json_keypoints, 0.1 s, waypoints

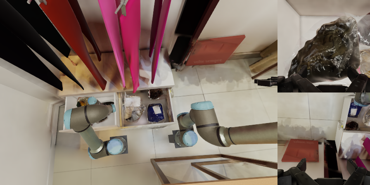R 268 -577 1103, 48 0 -88, -4 100 -2, 88. L 399 488 298, 1 1 -100, 1 100 1, 88. Camera 41 109 1764, 32 -3 -95, -10 -100 0
{"right": {"points": [210.2, -576.7, 1208.0, 269.8, -630.8, 1104.0, 266.0, -523.3, 1101.5]}, "left": {"points": [397.0, 487.3, 418.1, 399.0, 541.8, 298.4, 398.1, 434.2, 297.8]}}

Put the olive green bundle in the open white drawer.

{"right": {"points": [210.3, -576.4, 1207.8, 269.9, -630.6, 1103.9, 266.1, -523.1, 1101.3]}, "left": {"points": [382.8, 493.0, 384.1, 383.5, 547.4, 264.4, 382.6, 439.8, 263.9]}}
